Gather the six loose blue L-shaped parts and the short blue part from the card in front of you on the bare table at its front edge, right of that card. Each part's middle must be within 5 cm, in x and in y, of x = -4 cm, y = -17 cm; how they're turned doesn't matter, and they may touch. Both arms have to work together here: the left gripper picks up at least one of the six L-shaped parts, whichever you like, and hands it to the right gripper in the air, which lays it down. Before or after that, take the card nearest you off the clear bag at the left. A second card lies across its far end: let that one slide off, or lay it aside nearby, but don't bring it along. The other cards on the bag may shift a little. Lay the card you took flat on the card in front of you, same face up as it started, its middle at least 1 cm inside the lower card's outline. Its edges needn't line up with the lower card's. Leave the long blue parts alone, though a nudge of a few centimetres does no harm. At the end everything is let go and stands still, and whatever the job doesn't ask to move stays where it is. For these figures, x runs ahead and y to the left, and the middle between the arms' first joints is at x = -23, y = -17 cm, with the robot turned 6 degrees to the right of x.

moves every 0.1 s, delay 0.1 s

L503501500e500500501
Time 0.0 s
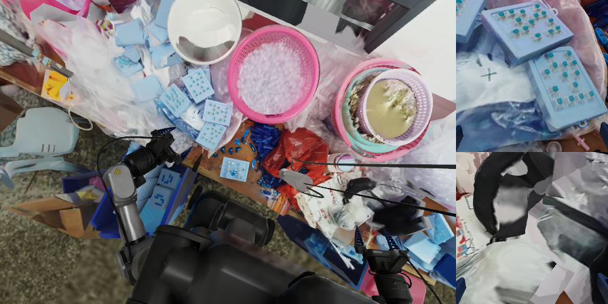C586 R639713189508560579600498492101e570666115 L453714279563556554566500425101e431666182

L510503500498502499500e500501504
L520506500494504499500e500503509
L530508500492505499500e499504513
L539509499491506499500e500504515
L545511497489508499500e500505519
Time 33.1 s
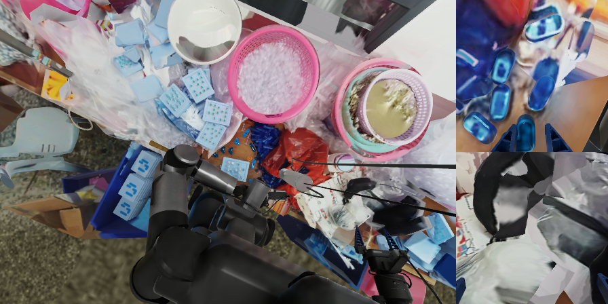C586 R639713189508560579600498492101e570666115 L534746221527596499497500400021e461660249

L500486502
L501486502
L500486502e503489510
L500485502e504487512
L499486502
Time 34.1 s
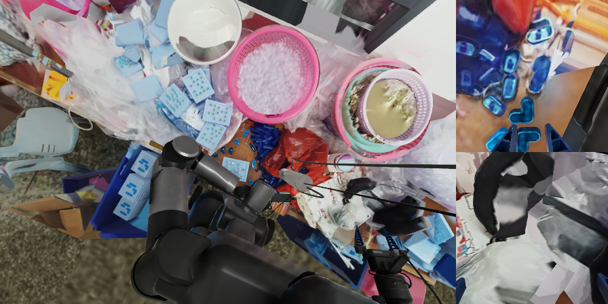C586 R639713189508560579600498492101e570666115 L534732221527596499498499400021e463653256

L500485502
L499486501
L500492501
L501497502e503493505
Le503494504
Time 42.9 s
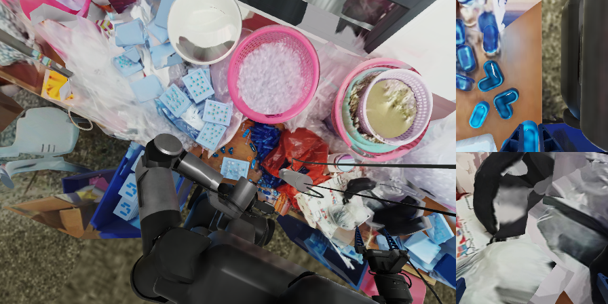C586 R639713189508560579600498492101e570666115 L521734217525596489458500409011e451650256

L499500497
L499500498
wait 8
L500506500
L500511500
L500514499
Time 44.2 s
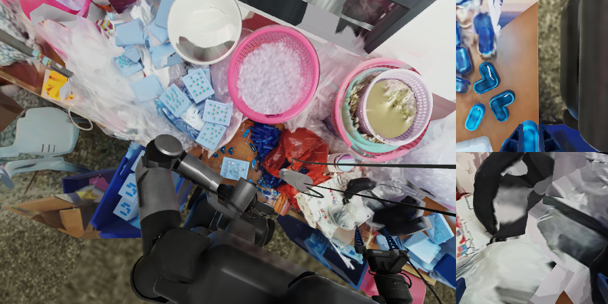C586 R639713189508560579600498492101e570666115 L520735217525596489458500409011e451651255

L501514499
L501514499
L501514499
L501513499
L500513499
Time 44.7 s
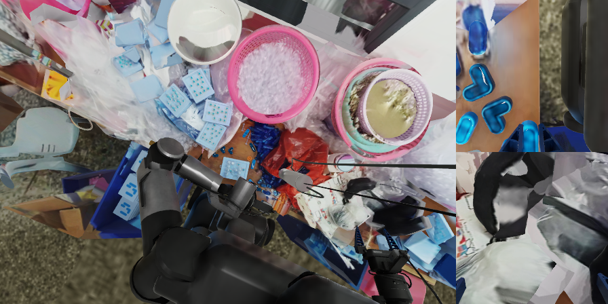C586 R639713189508560579600498492101e570666115 L520742216525596489458500409011e451653253

L500513499
L501512499
L501509499
L501507499
L501504499
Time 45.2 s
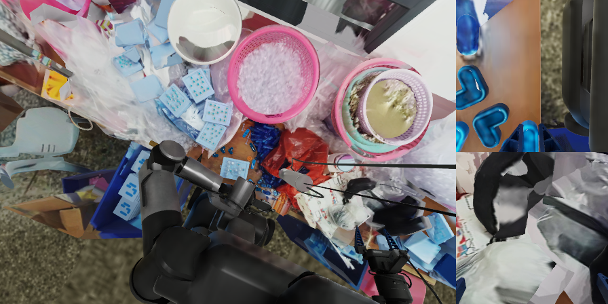C586 R639713189508560579600498492101e570666115 L520748216525596489458500409011e451655252

L501502499
L501501499500500500514
L501501499500500500511
L501501499500500500508
hold
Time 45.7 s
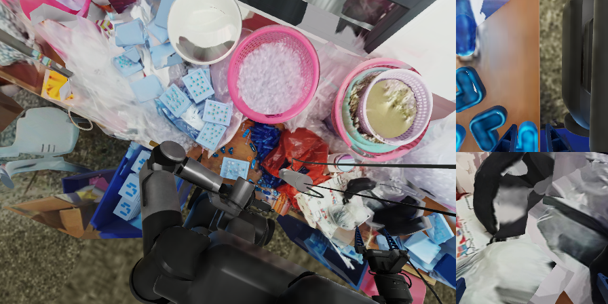C586 R639713189508560579600498492101e570666115 L520748216525596489458500409021e451656251

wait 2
L500495500
L500489500
L501485501
L502485502
L501485502
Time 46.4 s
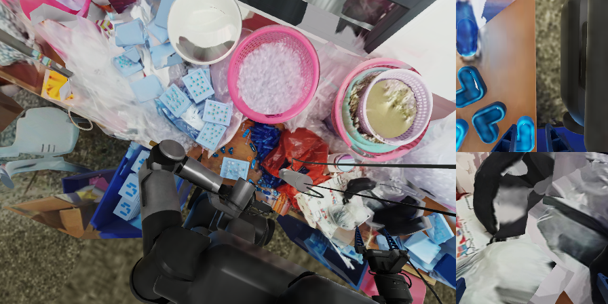C586 R639713189508560579600498492101e570666115 L520745216524596489457500410021e451655252

L501485502
L501485502
L501485502
L501486502
L501486502
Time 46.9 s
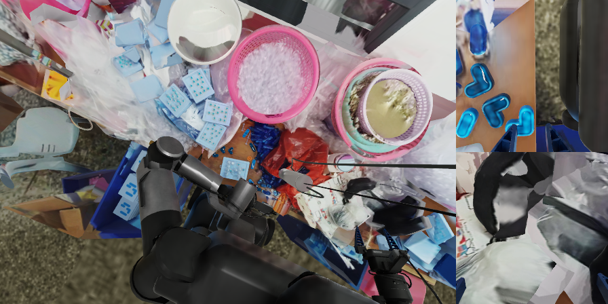C586 R639713189508560579600498492101e570666115 L520738216524596488457500409021e451652254

L501491501
L502496502e503495505
L501499502e503496504
hold
hold
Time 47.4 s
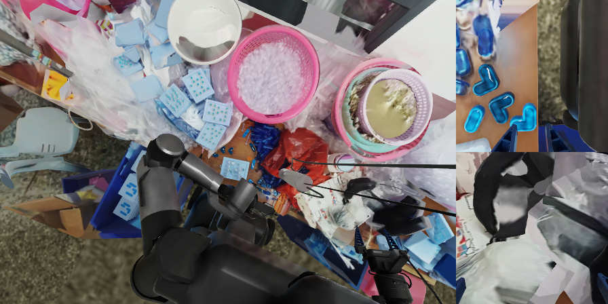C586 R639713189508560579600498492101e570666115 L521735216525596489458500409021e451650256

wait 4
L499501505500496501500e498498501
L495505520499487502500e492494502
L490509540499475502500e482488503
L483511559500465503500e476483503
L476510569501460502500e473479502
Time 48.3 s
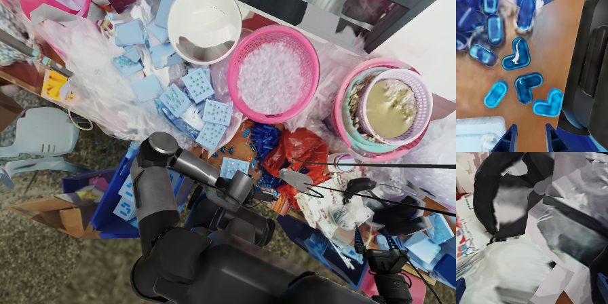C586 R639713189508560579600498492101e570666115 L517737227524597493483498402021e447646257

L472507576502457501500e472477501
L469503576502458500500e473476499
L470498569502463499500e477478498
L473495556503471498500e481482498
L483496535502483498500e488488498
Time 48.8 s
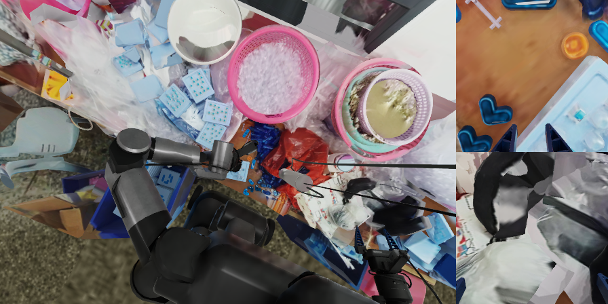C586 R639713189508560579600498492101e570666115 L504739262522597513552499414021e435636257

L493498514501494499500e495495499
L500499503
hold
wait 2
L503503501
L505507502
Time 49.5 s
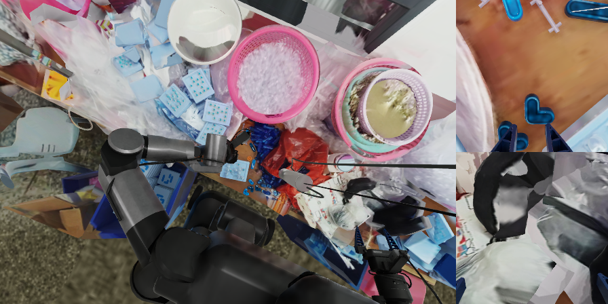C586 R639713189508560579600498492101e570666115 L500739269521596516560500420021e432634257

L505510502
L504510501
L502511500
L502511500e502512495
L500511499e501513494
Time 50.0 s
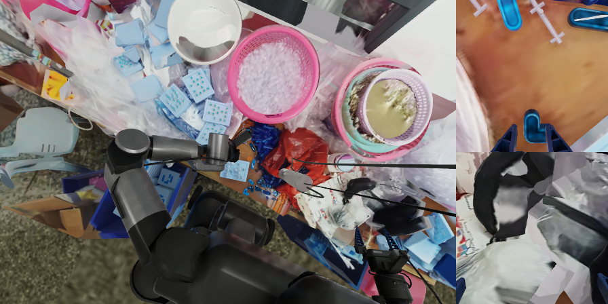C586 R639713189508560579600498492101e570666115 L502743270522596516560500420021e434637257

L501511499
L501510500
L501509499
L500507499
L500505498
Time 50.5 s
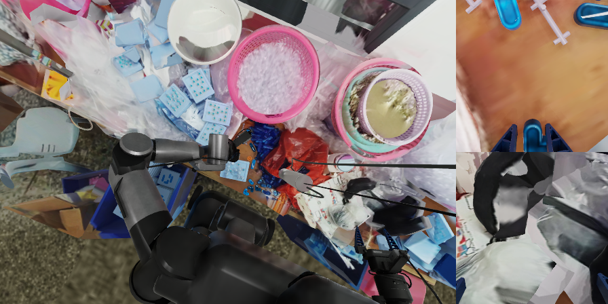C586 R639713189508560579600498492101e570666115 L503748270522596516560500420021e435641255

L500503499500499500480
L500502498500500500480
L500501498500500500491
L500501498500500500491
L500501499500500500491
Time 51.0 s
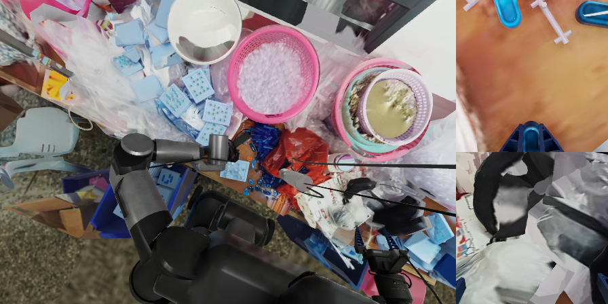C586 R639713189508560579600498492101e570666115 L503748270522596517561500421011e435641255

L500495499
L500490498
L500486500
L500485501
L500485501
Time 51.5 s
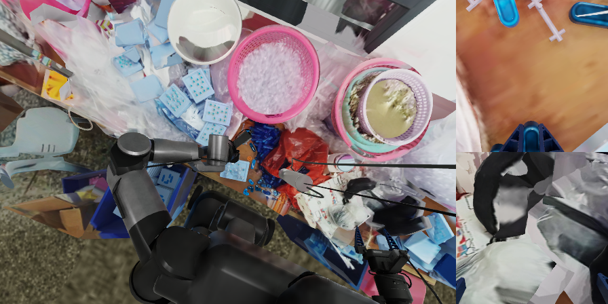C586 R639713189508560579600498492101e570666115 L502745269522596517561500421011e434639255

L501485501
L501486501
L501485501
L500485501
L500485501e495497498
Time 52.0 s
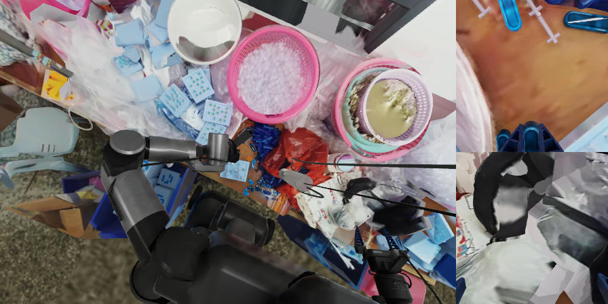C586 R639713189508560579600498492101e570666115 L502738269522596517561500421011e432635256

L500491501e497500498
L500498499
hold
hold
L506503492499503501491e506505501
L524509474498512501491e518518502
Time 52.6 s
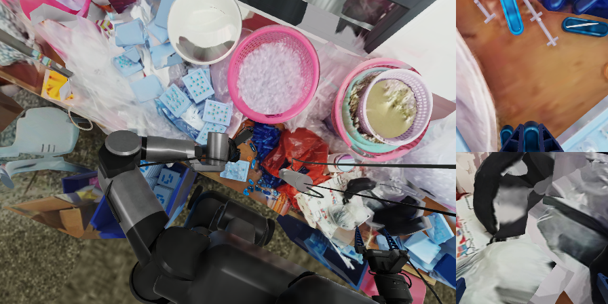C586 R639713189508560579600498492101e570666115 L503735270522596517560500420011e433636256

L545513453498522501491e533532502
L557512438499527500491e544539499
L560507434500528499491e548538496
L551502440500525498491e543531493
L533499460500517498490e529519494
